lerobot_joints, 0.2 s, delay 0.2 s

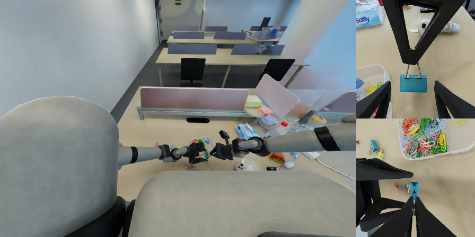R joints -62 58 -107 -105 114 1 5, 344 -131 129, 30 48 -82, 0 -86 -51, 4. L joints -28 33 -78 -84 13 -19 -20, 347 -99 100, 2 -92 -39, -99 4 -13, 53. Torso joints 698. Base. Camera 63 60 689, 71 0 -71, 0 -100 0
{"right_j1.pos": -61.6, "right_j2.pos": 58.0, "right_j3.pos": -107.1, "right_j4.pos": -105.4, "right_j5.pos": 113.8, "right_j6.pos": 0.6, "right_j7.pos": 4.5, "right_grip.pos": 4, "left_j1.pos": -27.7, "left_j2.pos": 32.6, "left_j3.pos": -77.9, "left_j4.pos": -84.0, "left_j5.pos": 12.9, "left_j6.pos": -19.1, "left_j7.pos": -20.2, "left_grip.pos": 59, "t1.pos": 697.8, "forward.pos": 0.0, "left.pos": 0.0, "turn_left.pos": 0.0}

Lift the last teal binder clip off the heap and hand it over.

{"right_j1.pos": -64.9, "right_j2.pos": 60.0, "right_j3.pos": -107.5, "right_j4.pos": -106.3, "right_j5.pos": 113.3, "right_j6.pos": 4.8, "right_j7.pos": 4.1, "right_grip.pos": 2, "left_j1.pos": -30.4, "left_j2.pos": 38.3, "left_j3.pos": -78.6, "left_j4.pos": -87.5, "left_j5.pos": 16.2, "left_j6.pos": -18.7, "left_j7.pos": -20.6, "left_grip.pos": 60, "t1.pos": 697.8, "forward.pos": 0.0, "left.pos": 0.0, "turn_left.pos": 0.0}
